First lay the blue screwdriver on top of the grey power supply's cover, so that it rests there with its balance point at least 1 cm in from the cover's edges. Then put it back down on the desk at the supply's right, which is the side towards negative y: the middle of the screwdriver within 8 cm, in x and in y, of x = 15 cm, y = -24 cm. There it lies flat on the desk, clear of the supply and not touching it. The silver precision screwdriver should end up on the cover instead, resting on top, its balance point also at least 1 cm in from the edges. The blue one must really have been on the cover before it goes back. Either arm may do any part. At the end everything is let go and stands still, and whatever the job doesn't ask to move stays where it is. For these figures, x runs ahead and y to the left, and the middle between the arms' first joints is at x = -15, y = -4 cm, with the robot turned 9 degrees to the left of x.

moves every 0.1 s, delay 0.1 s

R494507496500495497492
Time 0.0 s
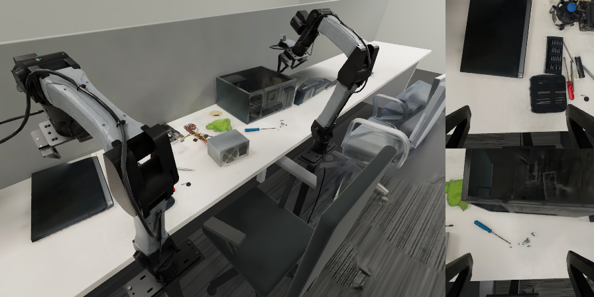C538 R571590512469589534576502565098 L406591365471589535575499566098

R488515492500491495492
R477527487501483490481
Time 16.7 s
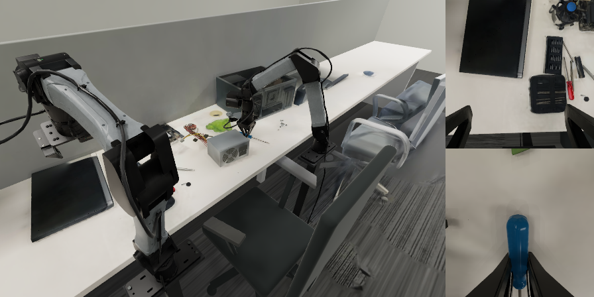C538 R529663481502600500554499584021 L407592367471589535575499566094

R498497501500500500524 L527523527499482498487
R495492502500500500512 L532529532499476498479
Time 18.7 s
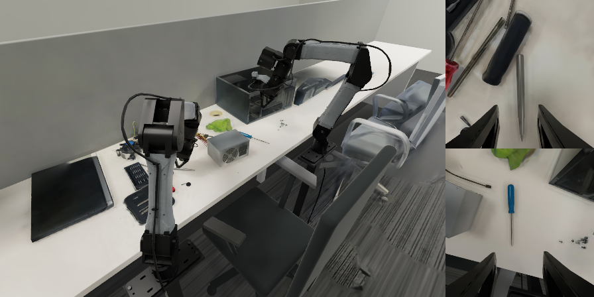C538 R546617478474595515553501585049 L455654420468595502513502599041

R504496503503501501500 L499502502
R503495503503501502500 L499502502
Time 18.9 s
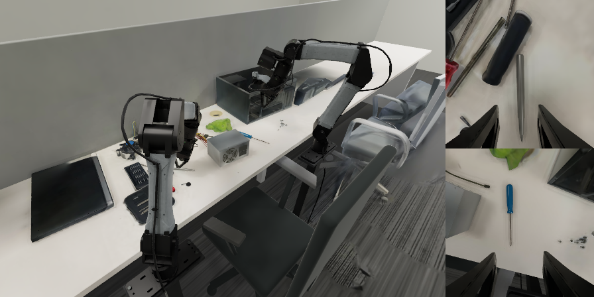C538 R546617478474595515553501585049 L455654420468595502513502599041

R503495502502501502500 L499502502
R503495502 L499502502
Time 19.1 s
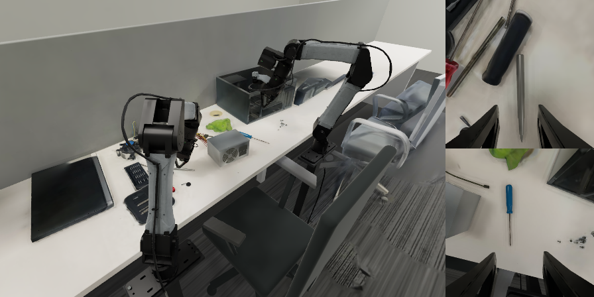C538 R547617478474595516553500585049 L455654420468595502513502599041

R502496501 L499501502
R501498501 L499499502
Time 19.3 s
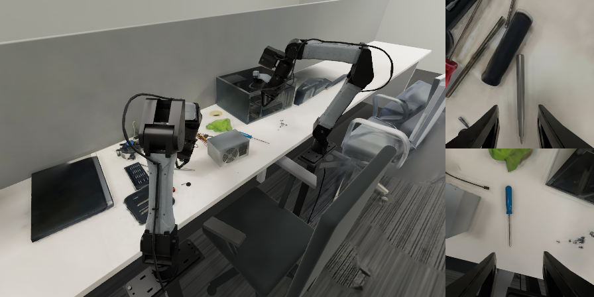C538 R547616478473595517554500584049 L455654420467594502512502599041

hold
hold
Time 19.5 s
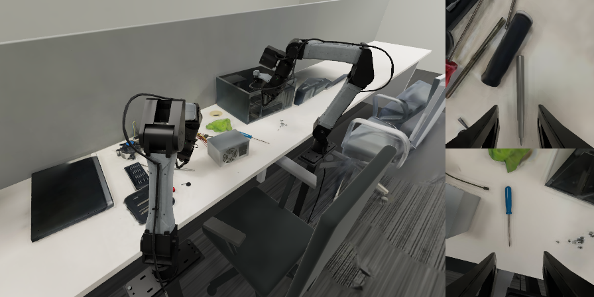C538 R547616478473595517554500584049 L454654420467594502512502599041

hold
hold
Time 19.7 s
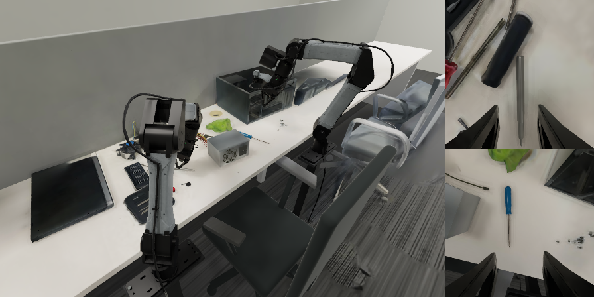C538 R547616478473595518554500584049 L454654420466594502512502599041

hold
L503507502
L505515502
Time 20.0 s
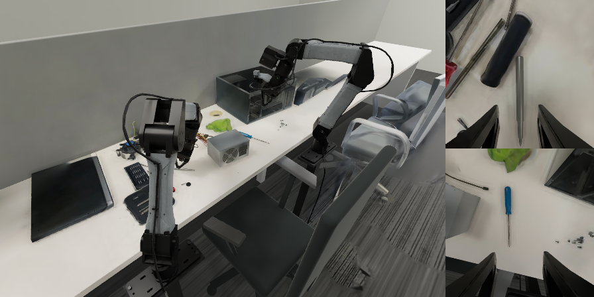C538 R547616478473595518554500584049 L454654420466594502512502599041

L505520501
L502523496
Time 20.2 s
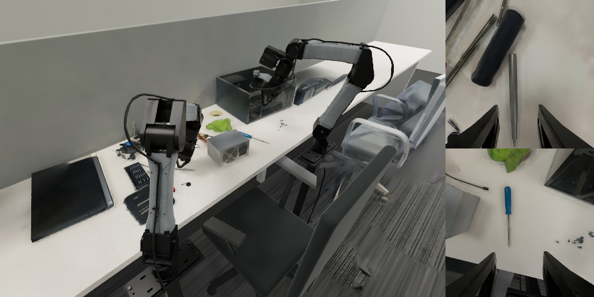C538 R547616478473595518554500584049 L456656422467594504512500599041

L500521493497499500500
L499519490496499501500
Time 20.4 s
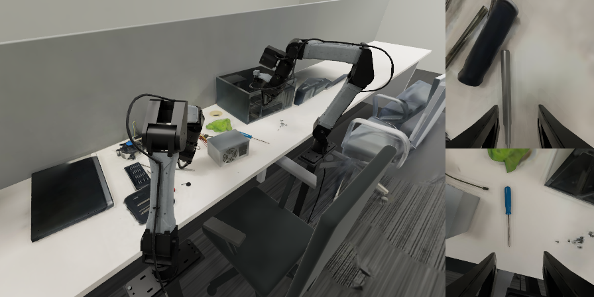C538 R547616478473595518554500584049 L456659423467594505512499599041

L499514490496500500500
L499510491497500500500
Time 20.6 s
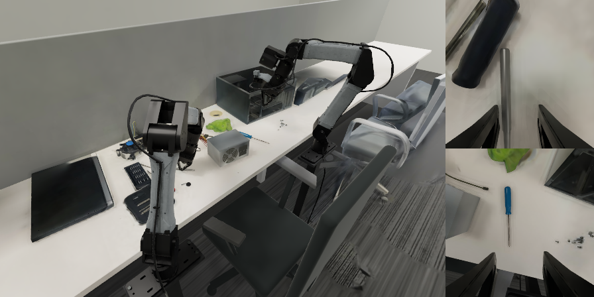C538 R547616478473595518554500584049 L456661423467594505512499599041

L499508491
L498507490497500500500
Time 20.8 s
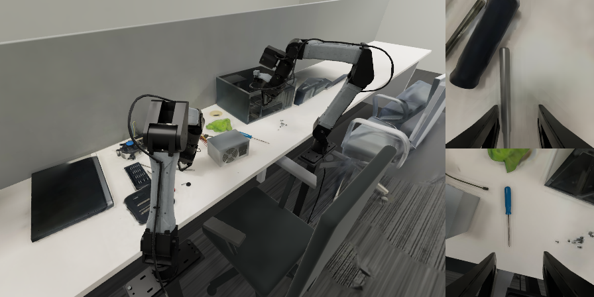C538 R547616478473595518554500584049 L456661423467594505512499599041

L498507490497500500500
L498506491497500500500
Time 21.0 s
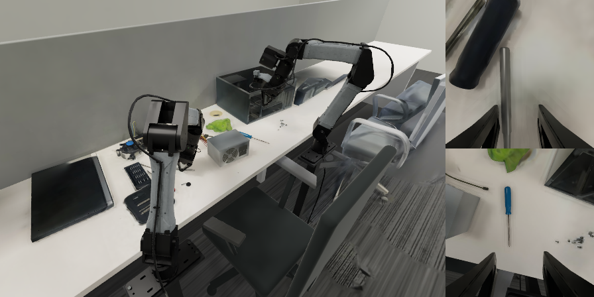C538 R547616478473595518554500584049 L456662423467594504512499599041

L499504493
L499504494
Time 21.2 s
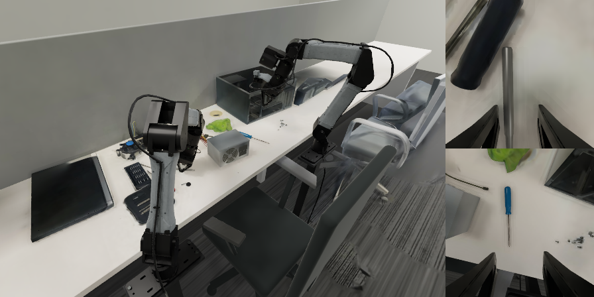C538 R547616478473595518554500584049 L456662423466594504512500599041

L499504494
L500504494
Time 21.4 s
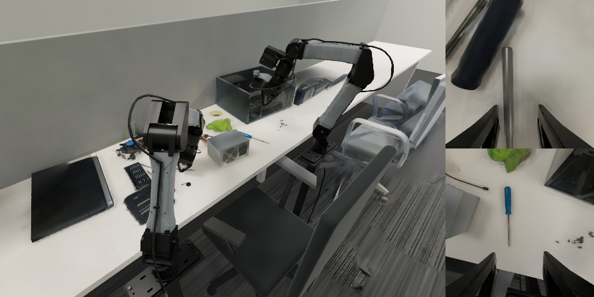C538 R547616478473595518554500584049 L456662423466594504512500599041

L500504494
L500504494498500499460
L500504494498500499460
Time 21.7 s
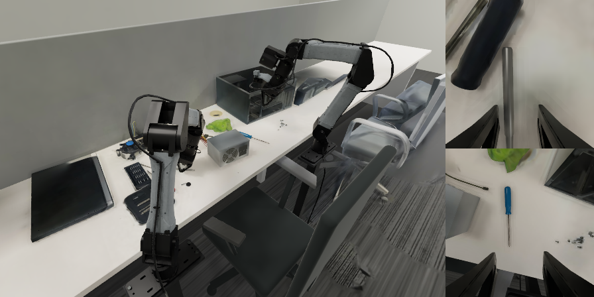C538 R547616478473595518554500584049 L456662422466594504512500599028

L501504495498500499485
L502504496498500498492
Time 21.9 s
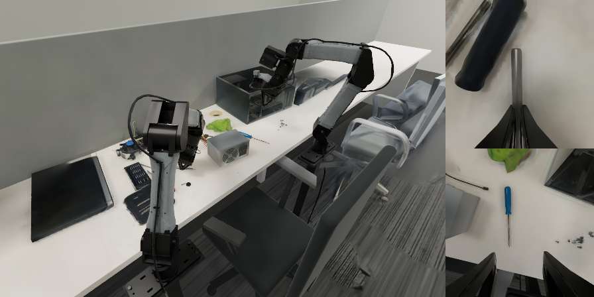C538 R547616478473595518554500584049 L456662422465594504512501599009

L501504496499500498492
L501504497499500498492
L502504496
L502504496
L502504496
L502504496
L502504496
L501504496
L501504496
L502504496
L503502502
L505501509
L505496514
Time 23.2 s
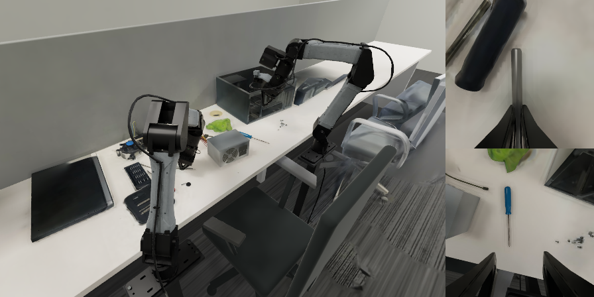C538 R547616478473595518554500584049 L456662422465594504512501599009

L505492518
L505480517
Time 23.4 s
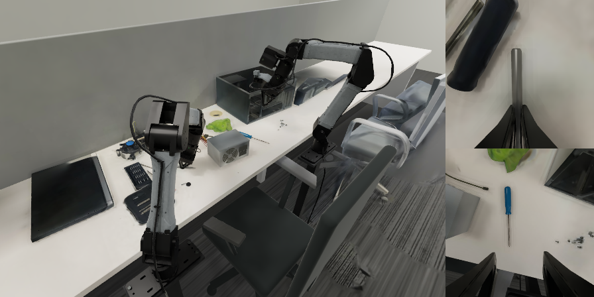C538 R547616478473595518554500584049 L456662424465594502512502599009

L505469516
L504456514503500498492
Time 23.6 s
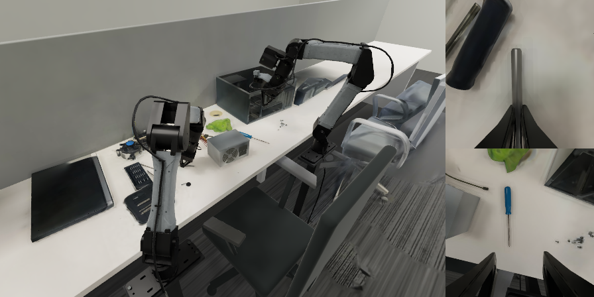C538 R547616478473595518554500584049 L456659425465593501512504599009

L504450511503500498492
L508446509503503498492
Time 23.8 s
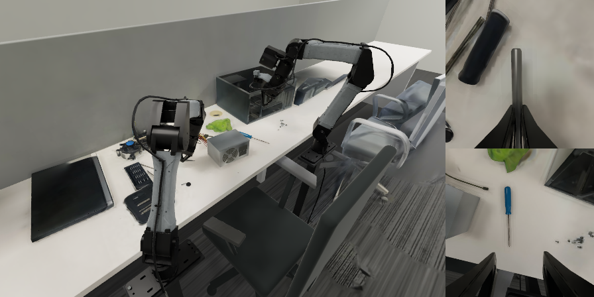C538 R547616478473595518554500584049 L456653426464593500512505599009

L512444509504506497492
L517453509504517497492
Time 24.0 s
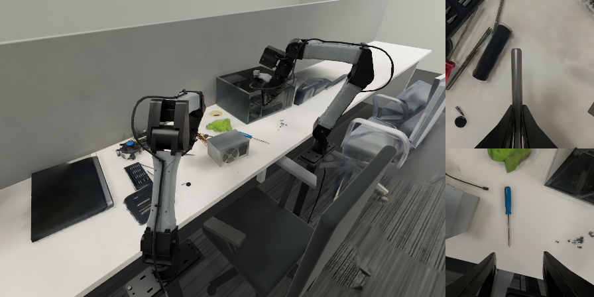C538 R547616478473595518554500584049 L456645427464593500512505599009

L521462508504527497492
L524468506502535497492
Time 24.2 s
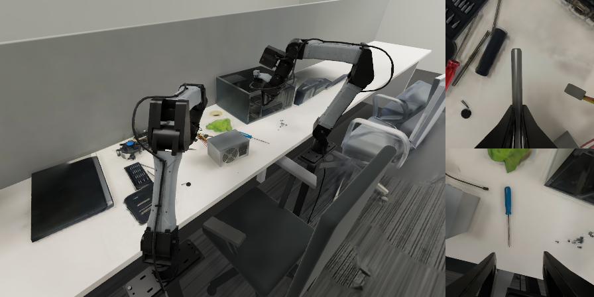C538 R547616478473595518554500584049 L459640428465594503519505598009

L527467506503538497492
L528473504501540497492
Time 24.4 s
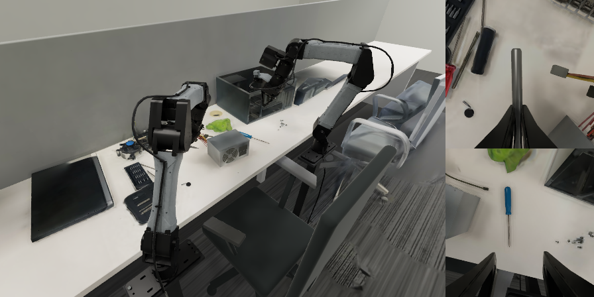C538 R547616478473595518554500584049 L462637430466594509535503594009

L529480503500541498492
L530485502499541498492
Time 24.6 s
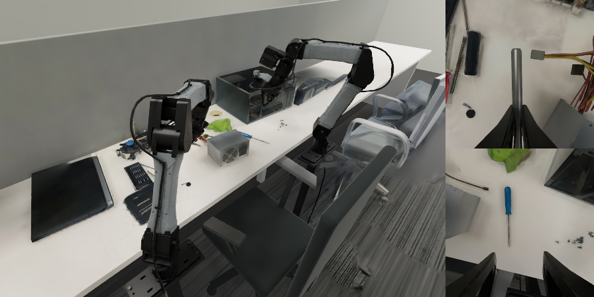C538 R547616478473595518554500584049 L466635431469594516552502586009

L531486502500541498492
L532485505500541498492
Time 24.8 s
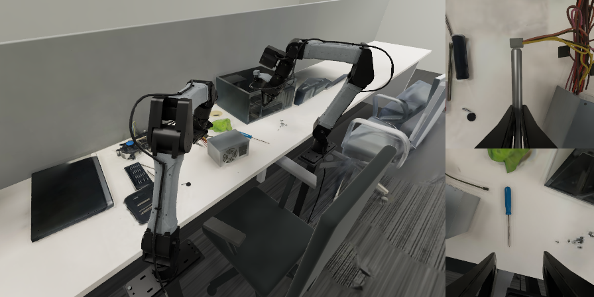C538 R547616478473595518554500584049 L471635432473594520567503574009

L532484507500541498492
L533484510501542498492
